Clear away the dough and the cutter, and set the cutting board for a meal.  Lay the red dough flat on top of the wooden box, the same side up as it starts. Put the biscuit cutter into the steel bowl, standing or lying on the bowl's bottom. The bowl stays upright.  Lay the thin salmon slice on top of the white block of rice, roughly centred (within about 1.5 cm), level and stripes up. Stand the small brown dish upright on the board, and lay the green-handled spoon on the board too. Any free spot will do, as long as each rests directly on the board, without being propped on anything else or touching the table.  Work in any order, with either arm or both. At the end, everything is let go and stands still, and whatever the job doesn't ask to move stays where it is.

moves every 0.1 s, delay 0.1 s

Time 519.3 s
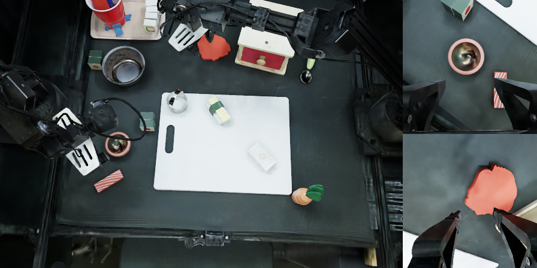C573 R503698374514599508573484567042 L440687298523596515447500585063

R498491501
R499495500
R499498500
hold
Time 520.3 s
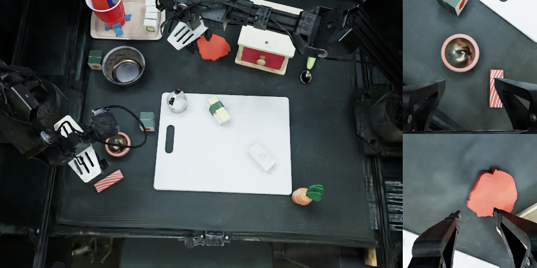C573 R502699374511599510573485567042 L440690293522596515447499585063

R504523498 L500522468
R505521498 L500522470
R505519498 L500516477
R505519498 L501516486
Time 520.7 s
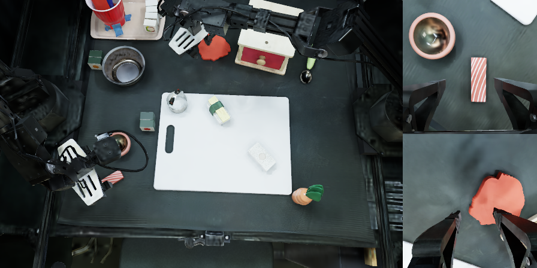C573 R502703374510599510573486567042 L440698282523596515448499585063

R505518498 L501516493
R506518498499500497500 L501515497
R507519498499500497500 L500513499
R507519498499500496500 L500512501
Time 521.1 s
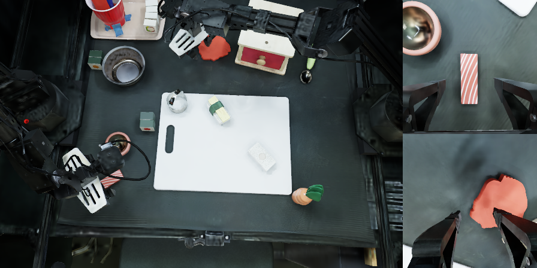C573 R501705374509599510573486567042 L441703279523596514448500586063

R506516498499500497500 L498509503
R506514498499500497500 L498508504
R506514498499501497500 L497509505
R506513498499501496500 L498510505
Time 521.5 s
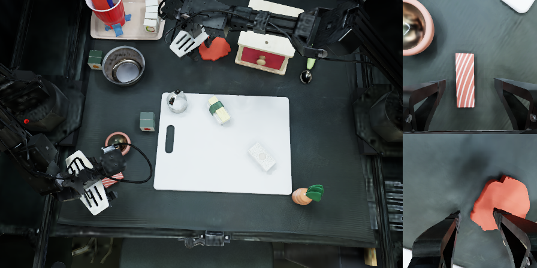C573 R502706374509599510573487567042 L442706278524596514449500586063

R506513498499500496500 L497510506
R504510498 L497507506
R503508499 L497504506
R503506498 L497502505
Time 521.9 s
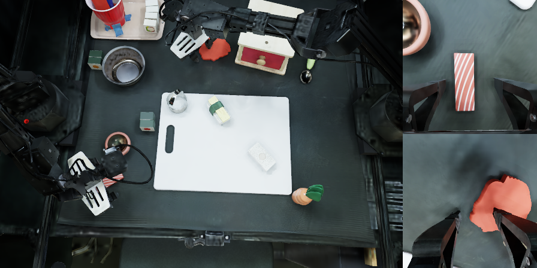C573 R502708374511599510573485567042 L442708278524596514449500586063

R502505499 L497502506
R502505499 L498501505
R502506499 L497502506
R502506499 L498501504
R502506498 L499500502
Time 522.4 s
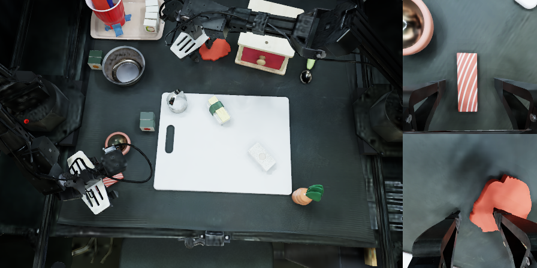C573 R502708374511599510573485567042 L441708279523596514449500586063

R502505499
R502506499
R502505499
R502506499
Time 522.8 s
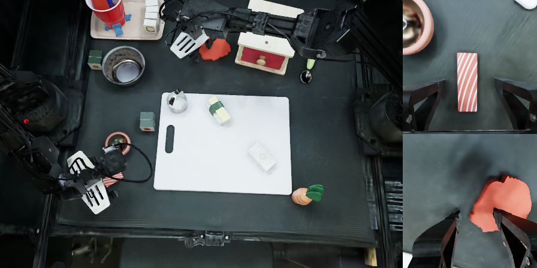C573 R502708374511599510573485567042 L441708279523596514448500586063

R502505499
R502505499
R502505499
R502506499
R502505499
R502506499
R502506499
R502506499500500499460 L500500501500500500460
R502505499500500499460 L500500501500500500460
R500505496499500500472 L500500500500500500460
R500505498499499499487 L501499499500500500470
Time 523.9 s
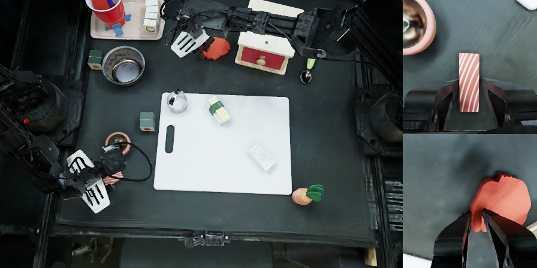C573 R503708375511599510573485566013 L441708279523596514448500585027

R500505498499499499489 L501500499500500500477
R501505499499500499489 L501500499500500500477
R500504499499500500489 L501500499500500500477
R501491499 L501489499
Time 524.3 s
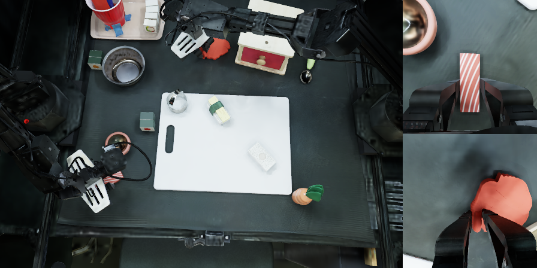C573 R503708375512599510573485566012 L441708280523596515448500585024

R501478499 L501478499
R499467499 L502472497
R497460499 L503470496
R495465502501499503490 L502480495
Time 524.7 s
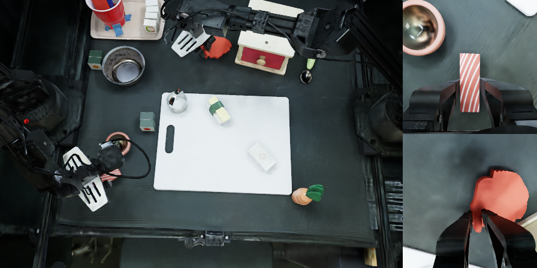C573 R505705374515599508573483566011 L441703281522596516447498585024

R494472502502499504490 L503489495
R493477502502499504490 L502495495
R493478502502499504490 L502495495
R493479503502500505490 L503495495
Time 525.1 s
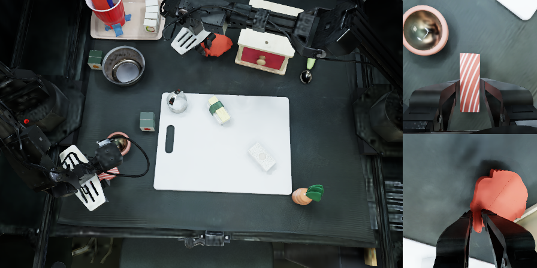C573 R505702373516598507573483567010 L440700281522596516447498585024

R494481503502500505490 L503496495
R495484502501500504490 L502497496
R498491501 L501498498
R499496500
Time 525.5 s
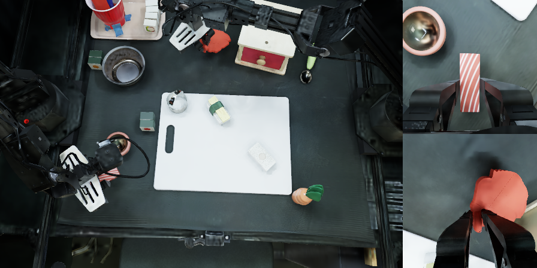C573 R503698374513599509573485567010 L441699280522596515447499585024

R499497499
hold
hold
hold
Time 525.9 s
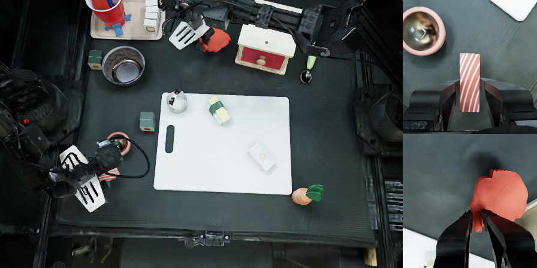C573 R503697374512599509573485567010 L441699280523596515447499585024

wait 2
R503486501500502499490 L513500502500506500490
R505472500500505499490 L526499504500511500490
R506465500500506500490 L531498506500511500490
R507461502501507501490 L533500508500510500490
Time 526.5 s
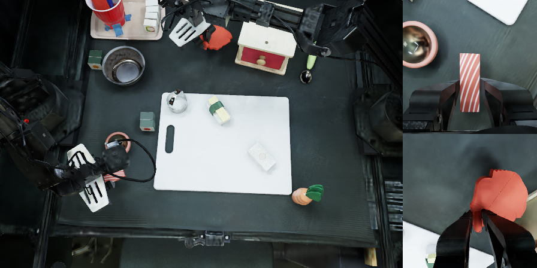C573 R504692373513599508574485565010 L446698280524596512456500590024

R510460504501509501490 L535500507500512500490
R512458504500509500490 L537501508500512500490
R509471504500507500490 L525501506500507500490
R512473503500507500490 L525501505500507500490
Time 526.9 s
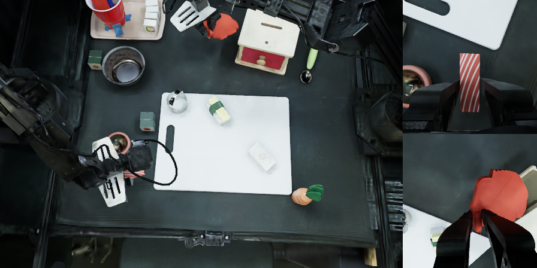C573 R507678374513599508580485559010 L458697282526596508471500596024

R515470502500508500490 L529501505500511501490
R517463502500508500490 L536501507500512501490
R513474504500506500490 L526502506500507500490
R517477504500506500490 L525501505500507500490
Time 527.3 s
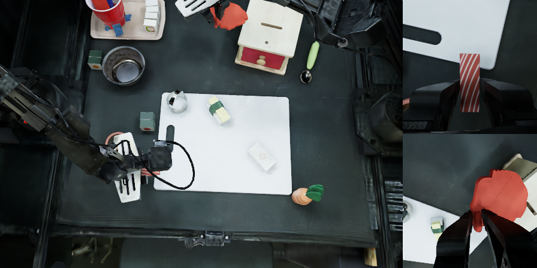C573 R512667374514599507584485553010 L468696284526596505484499599024

R522475504500507500490 L529501505500511500490
R528472503500508499490 L536500507500512500490
R521483502500506498490 L527500506499507500490
R526490503499507498490 L526500505499507501490
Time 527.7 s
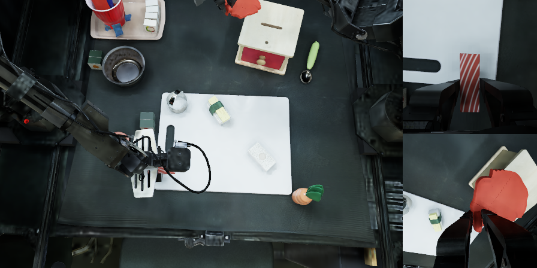C573 R518656375512599507587486547010 L478696285527596502499499600024

R532492503499509497490 L530500504499510500490
R539489505499511498490 L537500507500512500490
R528494504499508498490 L526500506499507500490
R523514503499508498491 L527499505499507500490
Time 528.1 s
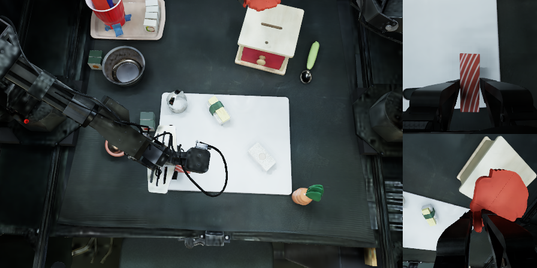C573 R528650376513599505591486538010 L488695287526596498513499599024

R523531502499509498491 L532499505499511500490
R524538502499510498491 L537498507499512500490
R520543502499509497491 L539499509499512501490
R515546503499508497491 L540498508499512500490
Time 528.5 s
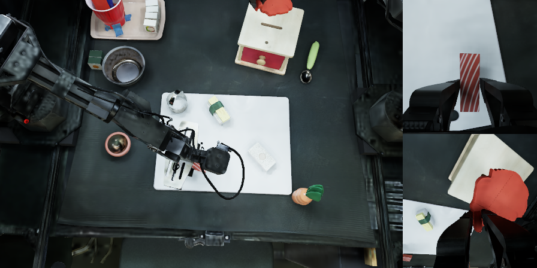C573 R536657376513599504595487529010 L499695288525597494529499596024

R511548500498507497491 L538498507499512500490
R508543500499505498491 L540498507499512500490
R506539500499503497491 L541498507499513500490
R504534500499502498491 L539496508499512500490
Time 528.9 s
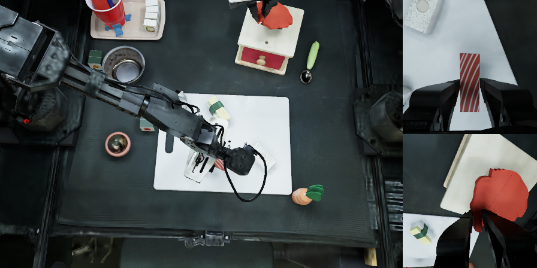C573 R539670376513599503596487523010 L512694290523597490546499589024

R504529500499501497491 L539496507499513500490
R505527500498501496491 L540496508499514500490
R505525500498502496491 L538495508498512499490
R505521500498502496491 L538494508498512499490
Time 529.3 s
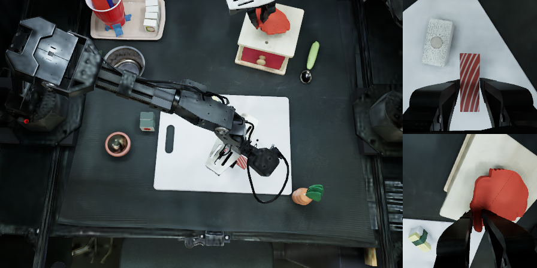C573 R539675376512599504597488523010 L525694292520597486563499578024

R505519500498502496491 L537495507499512499490
R505517499498501496491 L533495506499510500490
R504516500498501496491 L524495505498507500490
R504515499498501496491 L517500504498505499490
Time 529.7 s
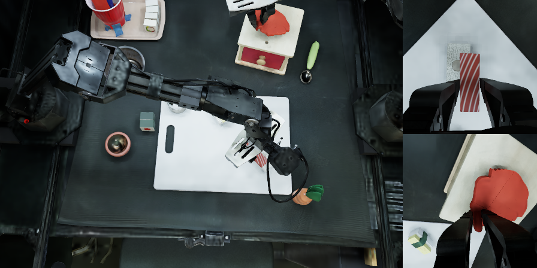C573 R539676376512599504597488522010 L537694294516597483574500567024

R505515499498501496491 L513503503499503499490
R504512499498501497491 L511505501
R503507500 L509505501499501499490
R501503500 L508501502
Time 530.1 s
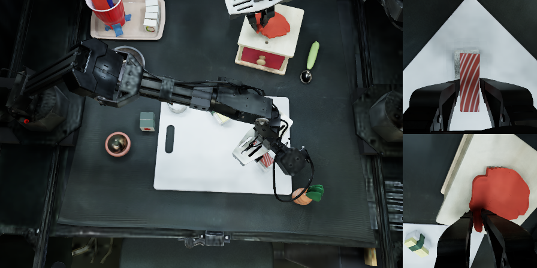C573 R540679376514599503596486522009 L541697294515597482577500564024

R500502500 L506500502
R501502500 L504500501
L504502501
L503503501
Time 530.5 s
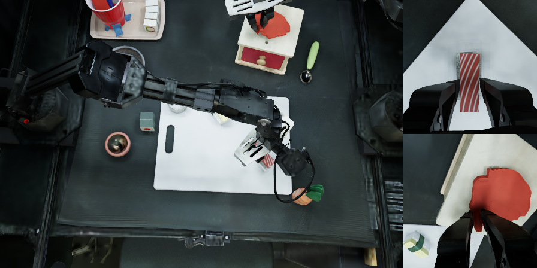C573 R540679376515599502596485522009 L542699295515597482578500563024

L502502501
L501500502
hold
L500498502
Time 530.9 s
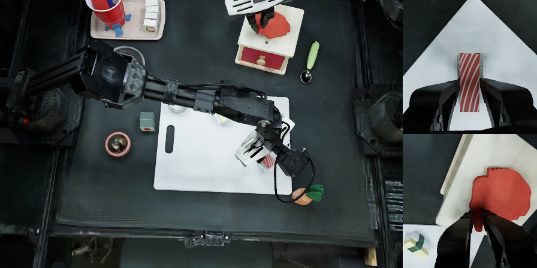C573 R540679376515599502596485522009 L542700294516597482578499563024

L500498501
L500498502
L501497502
L501496500
L501495500
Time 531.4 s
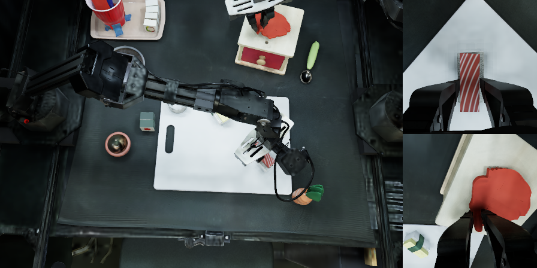C573 R540679376515599502596485522009 L542701295516597481577500564024

L501496499
L501497500
L500497500
L501497500
L501496499
L501497501
L501496500
R500500500500500499520 L501496501500500499523
R500500501500500500520 L501497500500500499523
R499500500501500500515 L500498500500500499518
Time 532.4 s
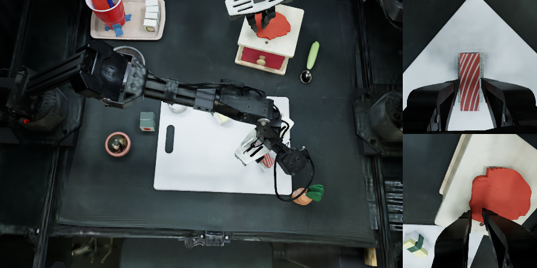C573 R540680376515599502596485522019 L542700295516597481577500564035

hold
R498499499
R498499499
R498500498
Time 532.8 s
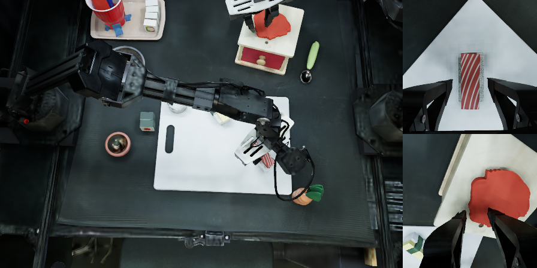C573 R540680377516599502596484521028 L542700295517597481577500564045

R499481495500501501510 L495484505500503500511
R498461490500502501510 L490469509501505500511
R499452482500503504505 L484471514502508501506
R500454475501504506500 L480483516503511501500
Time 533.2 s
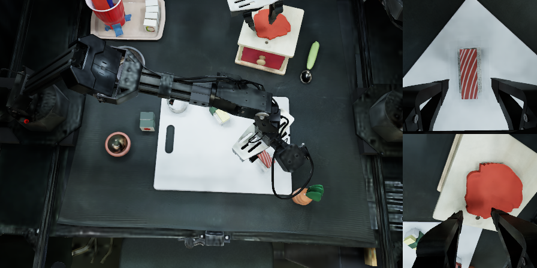C573 R541674375517599501597483519037 L540694297516597480580499560055

R501459471501505507500 L477493517503513501500
R501472477500503504500 L484498512502509501500
R506477476500503504500 L484498513502509501500
R511476473500505504500 L481497514503511501500
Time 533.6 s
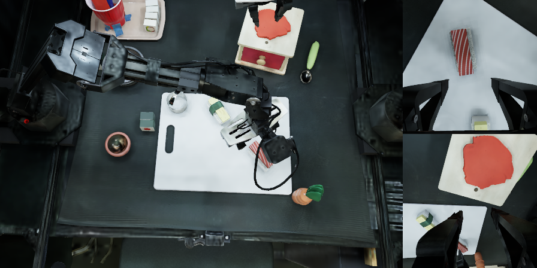C573 R542662368511599501599489512037 L534689302513597481588497548055

R513471469500506505500 L477497516503512502500
R510480477500503503500 L484499511502508501500
R519492481500504504500 L484499512502509501500
R529499481500506505500 L480499514503511501500
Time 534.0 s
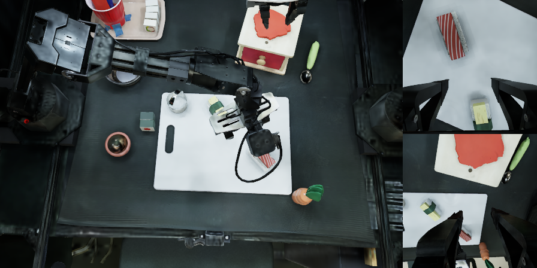C573 R546654360506600502600494505037 L528687306511598483593496536055

R535500481500508506500 L476499518504513502500
R524502487499505504500 L484500512503508502500
R524509493499504503500 L484501513502508502500
R530518497499505503500 L480502514503511502500
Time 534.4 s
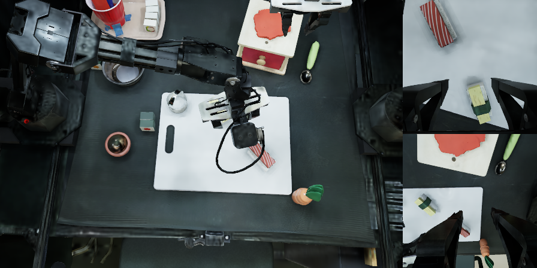C573 R555653355499600502600501498037 L522685311508598485597495522055

R536521498500507504500 L476500517503513502500
R525515499500505503500 L483501513502508502500
R522520502499504502500 L483502514503508502500
R524527506499505502500 L480503514503511503500
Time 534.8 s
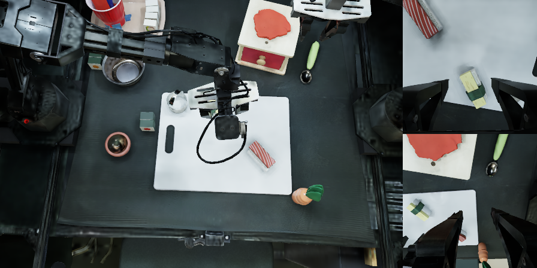C573 R565658354495600503599506491037 L515683316507599486599495509055

R527531509499506503500 L477501517503513502500
R519524507499504502500 L482503512502508502500
R516526508499504502500 L482503513503508503500
R516531511499506503500 L479504515503511503500
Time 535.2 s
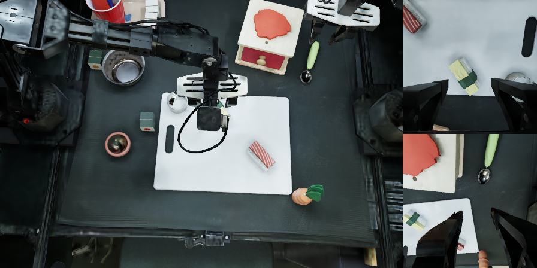C573 R573666357491600503598509484037 L509681321505599489600494495055

R518536515499508504500 L476502516504513503500
R513526511499505503500 L482503513502508503500
R511527512499505503500 L482504513502508504500
R511532514499505503500 L479504514503511504500
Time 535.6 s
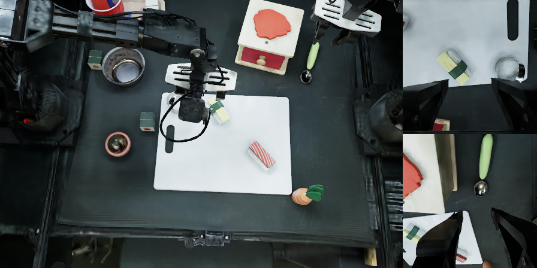C573 R578675362486599505596514476037 L503679326504600492598494481055

R513538518499506503500 L476502517504513503500
R510529512499505502500 L481506512503509503500
R508526511499504502500 L481505513502509503500
R507527511498503502500 L480505513502510504500
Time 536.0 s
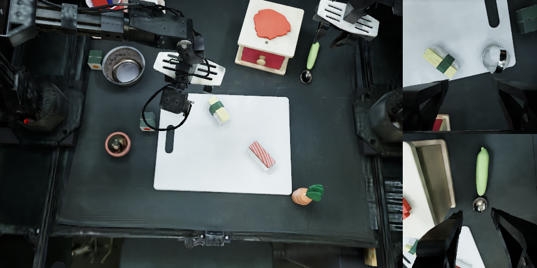C573 R582685367482598507593519470037 L497677331503600495594495467055

R508527511498504501500 L480505514503510504500
R507524509498503501500 L482505512502508504500
R504516504 L488507507501505504500
R503510501 L489509507501504504500
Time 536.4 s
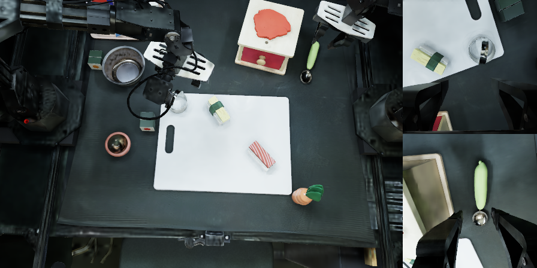C573 R584692371480598507592521466037 L491676335503600497590496457055

R502506498 L488508506502505504500
R502506497 L489507507501505504500
R501505497 L490509506501504504500
R501505497 L490509507501504504500
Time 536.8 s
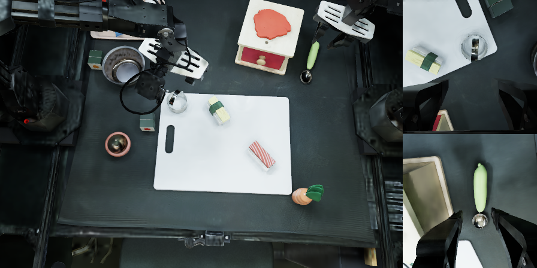C573 R584692372480598507591522466037 L489675337503600499587497451055

R501504498 L490509506501504504500
R501503499 L490509506501504504500
L492509504501503504500
L494510502500501504500
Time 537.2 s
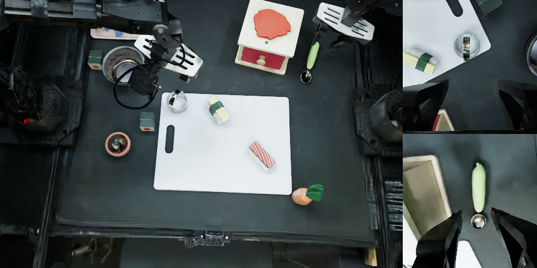C573 R584693371480598506592521466037 L486674339503600500585498447055

L496511501500500504500
L497511501500500504500
L497511500500500504500
L497511500500500504500
L498510500500500504500
